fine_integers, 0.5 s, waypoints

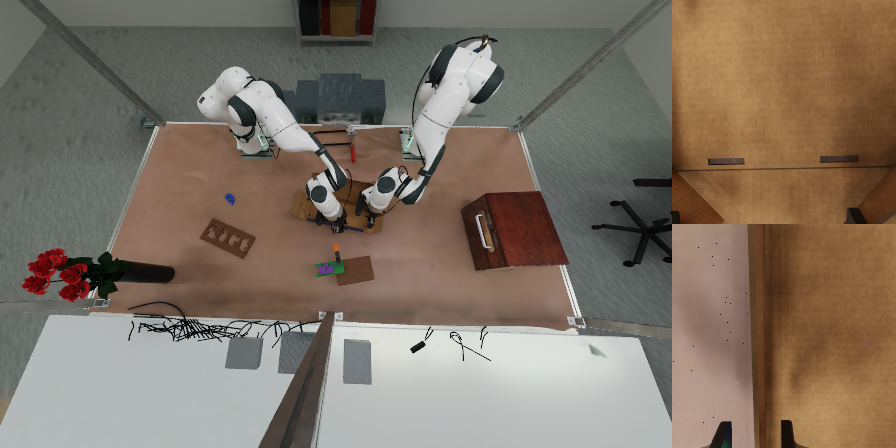R 536 63 49, 6 31 -95, -98 19 0, 31. L 489 199 49, 2 -5 -100, -98 21 -3, 88. Camera 854 35 1063, -31 -2 -95, -2 100 -1
53568,6283,4921,-18278,22241,2942,3075,48948,19876,4862,19566,-24354,879,8788

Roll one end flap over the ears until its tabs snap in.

51746,4052,11107,-19672,20888,2695,3014,46778,19437,4064,19560,-24082,455,8829
